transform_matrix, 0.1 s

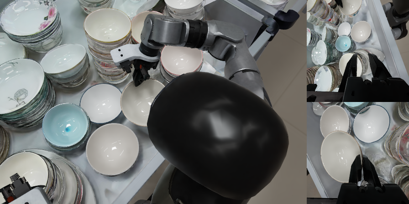R 282 -104 150, 1 46 -89, 87 -44 -22, 3. L 195 222 256, 14 -57 -81, -92 24 -32, 25. Camera 21 116 759, 28 -31 -91, -74 -67 0
right matrix: 0.495 0.869 0.010 0.282 0.767 -0.443 0.464 -0.104 0.408 -0.222 -0.886 0.150; gripper: 0.003
left matrix: -0.375 -0.917 0.139 0.195 -0.788 0.235 -0.569 0.222 0.489 -0.323 -0.810 0.256; gripper: 0.025

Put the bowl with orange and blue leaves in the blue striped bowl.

right matrix: 0.430 0.899 -0.088 0.283 0.809 -0.340 0.479 -0.049 0.400 -0.277 -0.874 0.184; gripper: 0.000
left matrix: -0.376 -0.916 0.140 0.195 -0.788 0.236 -0.569 0.222 0.489 -0.324 -0.810 0.256; gripper: 0.026
